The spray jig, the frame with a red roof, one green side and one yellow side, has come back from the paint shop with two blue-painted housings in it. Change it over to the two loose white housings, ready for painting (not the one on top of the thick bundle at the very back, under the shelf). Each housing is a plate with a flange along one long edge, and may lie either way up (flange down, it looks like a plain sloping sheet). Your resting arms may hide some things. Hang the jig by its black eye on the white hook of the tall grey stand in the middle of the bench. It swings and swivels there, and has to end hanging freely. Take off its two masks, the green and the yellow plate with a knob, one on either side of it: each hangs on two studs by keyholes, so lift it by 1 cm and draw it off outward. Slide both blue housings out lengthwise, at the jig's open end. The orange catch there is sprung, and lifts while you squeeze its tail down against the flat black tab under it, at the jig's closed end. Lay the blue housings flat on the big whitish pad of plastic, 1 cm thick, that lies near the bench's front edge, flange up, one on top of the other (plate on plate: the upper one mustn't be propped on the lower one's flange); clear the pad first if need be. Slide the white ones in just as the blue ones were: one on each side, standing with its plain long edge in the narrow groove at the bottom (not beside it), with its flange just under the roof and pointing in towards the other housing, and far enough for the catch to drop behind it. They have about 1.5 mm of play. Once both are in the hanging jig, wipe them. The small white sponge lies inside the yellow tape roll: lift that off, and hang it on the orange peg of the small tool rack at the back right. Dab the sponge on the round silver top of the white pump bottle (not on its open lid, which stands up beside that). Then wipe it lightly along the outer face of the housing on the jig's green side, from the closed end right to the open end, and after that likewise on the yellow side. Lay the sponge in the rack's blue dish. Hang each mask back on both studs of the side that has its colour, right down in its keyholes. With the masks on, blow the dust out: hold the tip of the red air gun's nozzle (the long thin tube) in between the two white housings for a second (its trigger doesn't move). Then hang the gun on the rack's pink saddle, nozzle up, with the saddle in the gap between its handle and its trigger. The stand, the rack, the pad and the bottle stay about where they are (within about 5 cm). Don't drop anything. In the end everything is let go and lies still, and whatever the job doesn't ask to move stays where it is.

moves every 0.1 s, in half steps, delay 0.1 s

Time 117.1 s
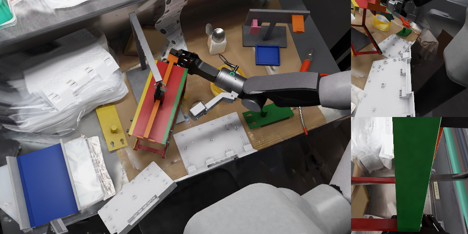C574 R494725358413502550502400507020e616678312 L461737234577550540562454437007e423636166

L508482498482480476494
L508482498482482476494
L511482497483482474494
L510482499483482474494e502504492
L510482499483482474494e502506492
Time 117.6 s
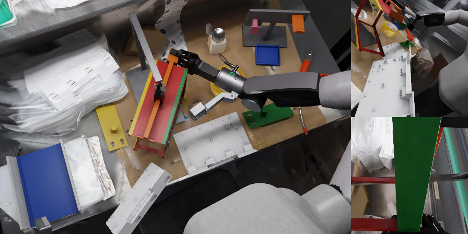C574 R494725358413502550502400507020e616678312 L463732234580539546559431457007e423635167

L510478506485482473494
L512478502485484471494
L512480502485484471494
L511482501484484472494
L511480501484484472494
